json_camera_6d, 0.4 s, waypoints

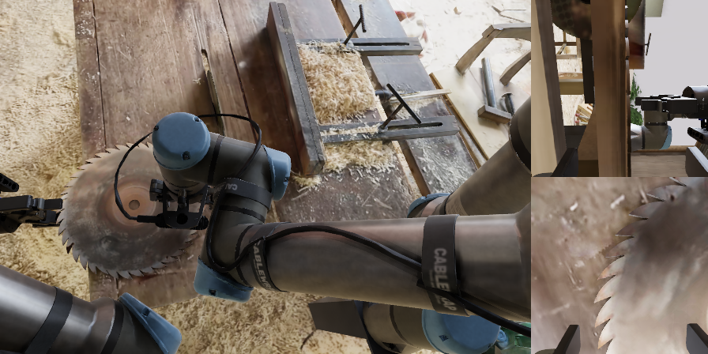R -167 60 703, -19 38 91, -98 -8 -17, 87. L -422 72 691, 98 -7 18, 14 -38 -91, 88. Camera 724, 14 -38 -91
{"right": {"position": [-0.167, 0.060, 0.703], "rotation": [-0.012, 0.923, -0.385, -0.982, -0.083, -0.168], "gripper": 0.087}, "left": {"position": [-0.422, 0.072, 0.691], "rotation": [-0.136, -0.923, 0.361, 0.145, -0.379, -0.914], "gripper": 0.088}}

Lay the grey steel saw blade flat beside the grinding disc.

{"right": {"position": [-0.158, 0.048, 0.695], "rotation": [-0.022, 0.922, -0.386, -0.966, -0.120, -0.231], "gripper": 0.087}, "left": {"position": [-0.420, 0.071, 0.690], "rotation": [-0.139, -0.922, 0.360, 0.142, -0.379, -0.915], "gripper": 0.030}}
